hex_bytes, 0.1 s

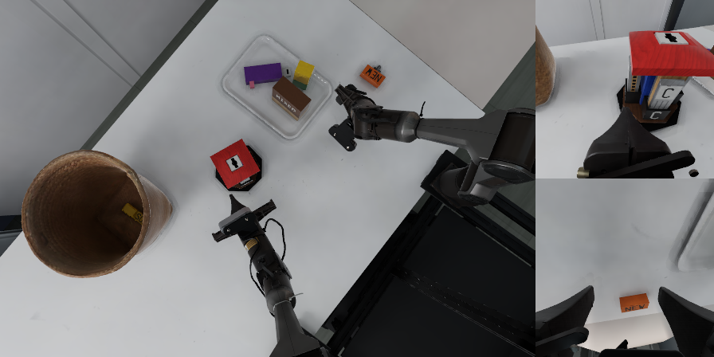R 241 889 255, 18 89 41, -75 -15 64, 84. L -86 869 13, -45 47 76, 87 1 50, 0. Camera 938, 0 100 7, 100 0 0

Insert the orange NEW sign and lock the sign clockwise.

7B081E8188127A17C928E800800800800800800FFF
